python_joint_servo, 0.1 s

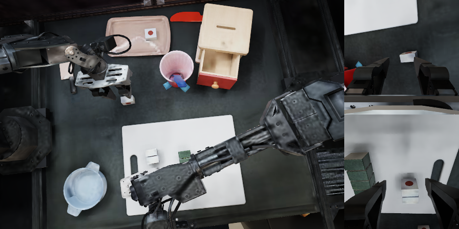R joints 17 42 -36 1 84 -76, -159 50 84, 0 -2 -100, -5 100 -2, 60. L joints 26 0 33 -25 50 -40, 84 129 94, -23 -27 -93, 13 94 -31, 46. Camera -111 -7 714, 19 -1 -98, -12 -99 -1
right.servo_j([0.290, 0.738, -0.624, 0.010, 1.465, -1.328])
right.gripper.move(0.060)
left.servo_j([0.448, 0.002, 0.572, -0.441, 0.880, -0.694])
left.gripper.move(0.046)

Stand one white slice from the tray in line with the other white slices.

right.gripper.move(0.061)
left.servo_j([0.362, 0.037, 0.514, -0.232, 0.899, -0.999])
left.gripper.move(0.057)
